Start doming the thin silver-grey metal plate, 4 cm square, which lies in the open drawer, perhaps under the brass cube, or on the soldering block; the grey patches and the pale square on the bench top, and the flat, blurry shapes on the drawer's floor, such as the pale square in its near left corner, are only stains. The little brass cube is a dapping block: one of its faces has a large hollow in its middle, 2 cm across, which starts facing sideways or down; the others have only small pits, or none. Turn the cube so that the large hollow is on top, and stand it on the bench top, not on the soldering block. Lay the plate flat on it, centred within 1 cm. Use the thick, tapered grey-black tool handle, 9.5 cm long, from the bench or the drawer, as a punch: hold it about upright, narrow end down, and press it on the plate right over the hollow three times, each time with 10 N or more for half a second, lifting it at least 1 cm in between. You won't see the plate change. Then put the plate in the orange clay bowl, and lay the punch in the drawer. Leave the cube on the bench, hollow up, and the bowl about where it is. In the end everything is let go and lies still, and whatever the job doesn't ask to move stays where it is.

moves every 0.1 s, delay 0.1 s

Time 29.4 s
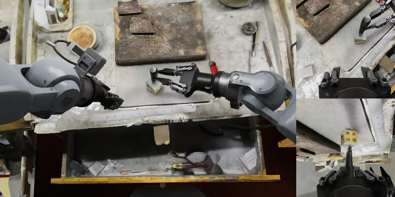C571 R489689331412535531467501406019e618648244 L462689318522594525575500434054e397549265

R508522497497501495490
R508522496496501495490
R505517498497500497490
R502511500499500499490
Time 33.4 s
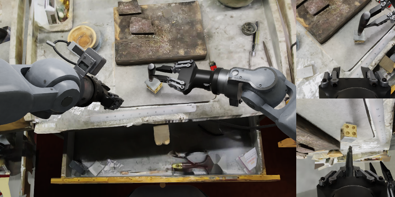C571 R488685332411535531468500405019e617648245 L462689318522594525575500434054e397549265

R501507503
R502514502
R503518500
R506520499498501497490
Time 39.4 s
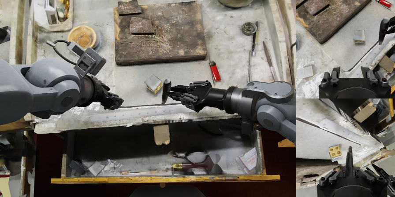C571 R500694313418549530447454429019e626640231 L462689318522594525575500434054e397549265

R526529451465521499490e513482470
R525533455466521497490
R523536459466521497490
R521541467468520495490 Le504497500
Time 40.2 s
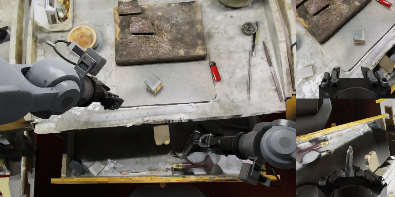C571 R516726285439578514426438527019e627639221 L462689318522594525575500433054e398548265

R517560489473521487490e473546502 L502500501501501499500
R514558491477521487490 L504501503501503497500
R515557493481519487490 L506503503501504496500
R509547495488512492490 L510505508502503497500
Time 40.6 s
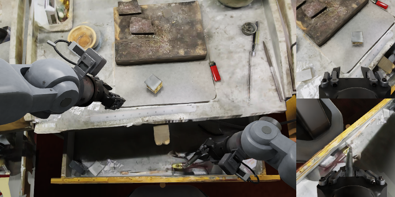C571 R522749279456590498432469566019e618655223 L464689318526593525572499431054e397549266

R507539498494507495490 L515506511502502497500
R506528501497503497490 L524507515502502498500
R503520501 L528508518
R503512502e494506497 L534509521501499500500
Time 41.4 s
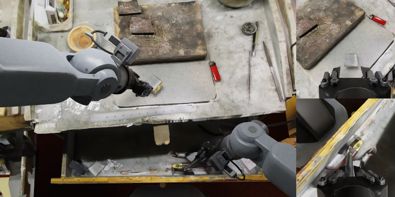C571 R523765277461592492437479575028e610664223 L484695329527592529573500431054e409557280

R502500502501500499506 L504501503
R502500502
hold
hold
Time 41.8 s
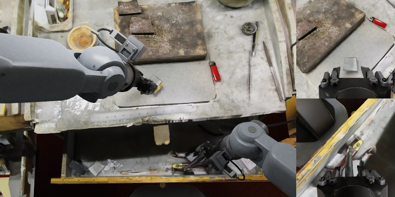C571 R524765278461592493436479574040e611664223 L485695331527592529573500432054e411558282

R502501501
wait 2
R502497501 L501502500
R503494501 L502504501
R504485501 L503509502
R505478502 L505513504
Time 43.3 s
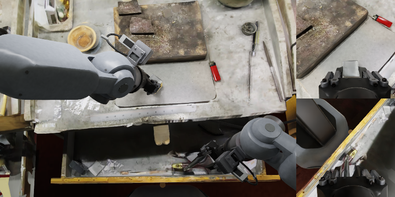C571 R524739274462592493436479574040e619654222 L489704334527592530574501433039e414566288

L500501498499500500462
L500501499500500500462
hold
hold
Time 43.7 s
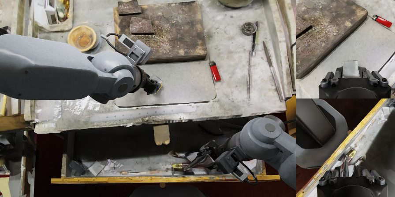C571 R524738274462592493436479574040e619654222 L489704334527591530574500433039e414566288

L499501498
L499501498
L499501498
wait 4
L499499499
L499497499
L498493500
L498488503500499500490
L490484510499496502490
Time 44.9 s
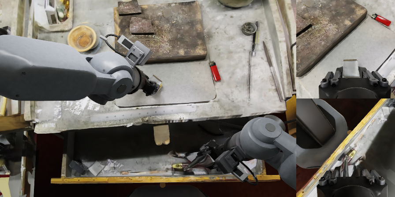C571 R524738274462592493436479574040e619654222 L487703333526592529574500433039e413564286

L482482514499494504490
L468481525500489506490
L457484529499485507490e494491492
L450486534499484508490e495493493
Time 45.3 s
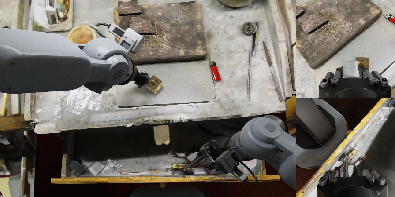C571 R524738274462592493436479574040e619654222 L478698337516595528581503442039e412561284

L449487535500484507490
L448489537502486505490
L447492536502488502490
L447495536503492499490
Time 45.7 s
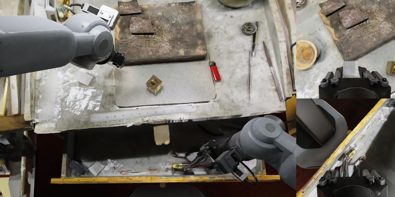C571 R524738274462592493436479574040e619654222 L457695349502596529591510460039e409560282

L447498537505495496490e481506492
L448504534505497493490e477510491
L448505534505500492490
L460504527504500493490
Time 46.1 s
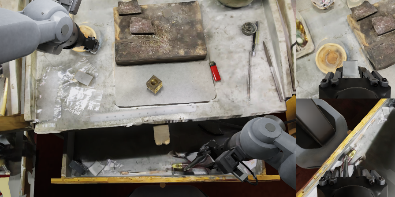C571 R524738274462592493436479574040e619654222 L435696364510593534593504463039e400563278

L472503520504500494490
L489500512503501497490
L493499506e502499501
L501497504
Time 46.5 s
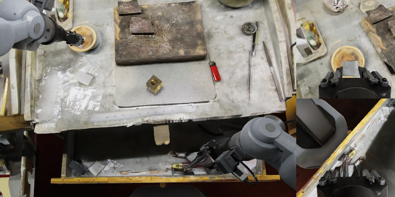C571 R524738274462592493436479574040e619654222 L428698369515592537593500463039e394568277

L500496505
L500495505
L500495505
L500495505
L501495505
L500495505
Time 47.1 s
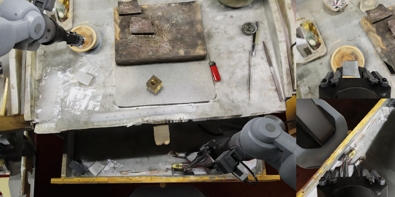C571 R524738274462592493436479574040e619654222 L428698369514592537593500463039e395567277

L501497503
L501497503
L501497503
L501497503
L501497503
L501497502
L501498502
hold
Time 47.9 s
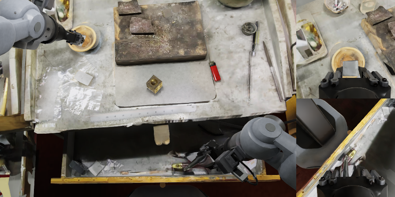C571 R524738274462592493436479574040e619654222 L428697369514592537593500463039e395567277

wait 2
L501502502
L501505504
L501513508
L501519512
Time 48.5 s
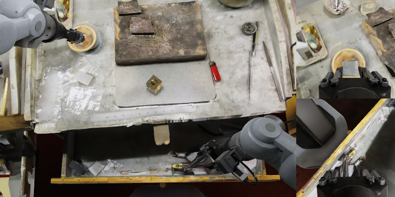C571 R524738274462592493436479574040e619654222 L429698371514591538593501463039e396568279

L500522509
L500522506
L500519502e508509510
L500515500e507506507
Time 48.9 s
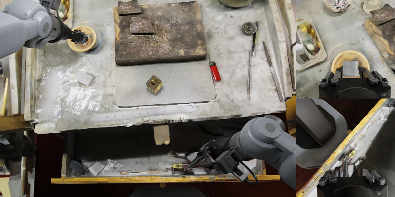C571 R524738274462592493436479574040e619654222 L430706375515591538593500463039e399573283

L498510498
L498507498
L499503499499500500514
L499501499499500500511
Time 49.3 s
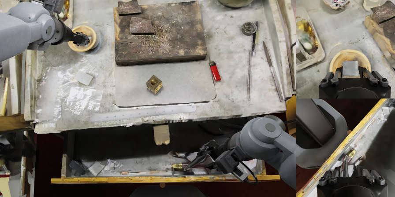C571 R524738274462592493436479574040e619654222 L429708375515591538593500463040e401575285

L499501498500500500509
L499502498
L499502497
L499501498
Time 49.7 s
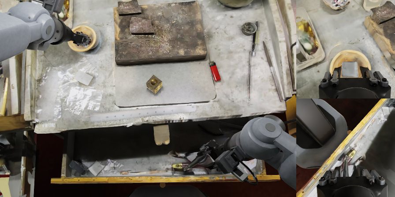C571 R524738274462592493436479574040e619654222 L429708375515591538593500463049e401575285

L498501498
L498501498
L498501498
L499501498
L499501498
L499501499
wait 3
L499501499
hold
L499497499
L499493498
L500481498
L500473497
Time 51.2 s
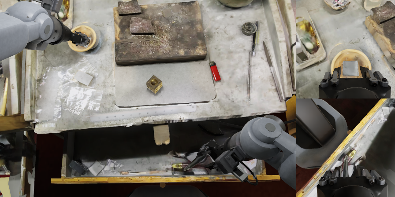C571 R524738274462592493436479574040e619654222 L429707374515592537593500463049e400573283

L499465495
L498461492
L497458489
L497456487
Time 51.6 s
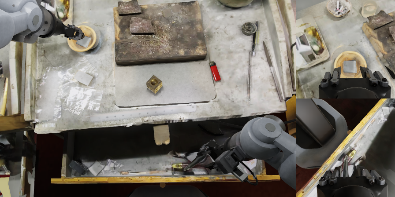C571 R524738274462592493436479574040e619654222 L427691371515592537593500463049e397563276

L498466489e502473482
L499476493e507478489
L499490496
L499497498
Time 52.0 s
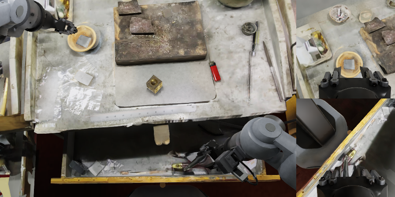C571 R524738274462592493436479574040e619654222 L426680369515591538593500463049e397555271

L501501498
hold
hold
hold
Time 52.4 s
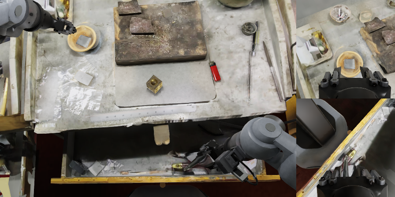C571 R524738274462592493436479574040e619654222 L426680368515592538593500463049e397555270

hold
hold
hold
hold
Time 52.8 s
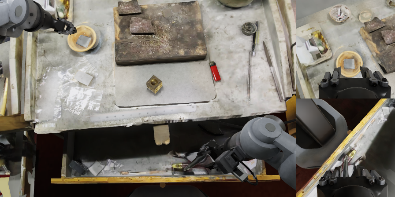C571 R524738274462592493436479574040e619654222 L426680368515592538593500463049e397555270

hold
hold
hold
hold
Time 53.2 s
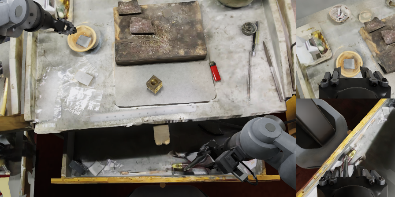C571 R524738274462592493436479574040e619654222 L426680368515592538593500463049e397555270

hold
hold
hold
hold
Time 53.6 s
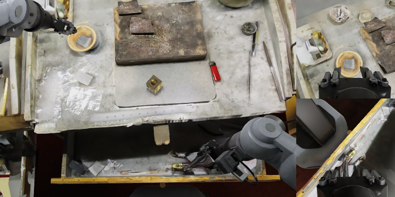C571 R524738274462592493436479574040e619654222 L426680368515592538593500463049e397555270

done
